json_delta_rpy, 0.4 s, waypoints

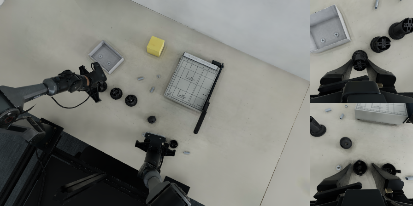R 185 -144 18, 58 11 -81, 20 -98 1, 51. L 280 194 46, 26 -10 -96, -61 -79 -8, 36. Camera 130 -156 1101, 17 8 -98, 43 -90 0

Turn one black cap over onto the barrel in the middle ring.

{"right": {"position": {"x": -0.6, "y": 3.7, "z": 0.0}, "rotation": {"roll": 0.9, "pitch": 0.9, "yaw": -0.3}, "grip": 0.52}, "left": {"position": {"x": -1.9, "y": 1.1, "z": -5.9}, "rotation": {"roll": 3.6, "pitch": 9.7, "yaw": 0.3}, "grip": 0.24}}
